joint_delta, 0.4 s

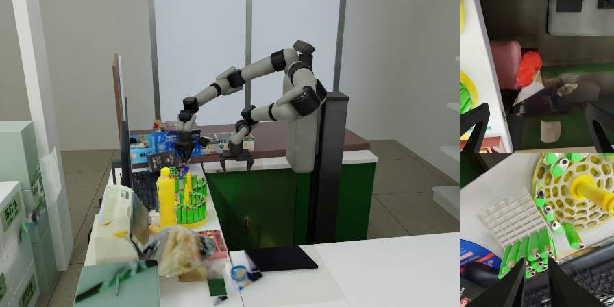R joints -66 13 -69 -66 -24 -21 -74, 500 8 153, 0 0 -100, 42 91 0, 20. L joints -53 73 -75 -141 -7 59 -58, 296 185 154, -3 1 -100, -100 -1 3, 89. Camera 501 1795 830, -10 -93 -34, -99 11 0

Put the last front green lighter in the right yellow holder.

done
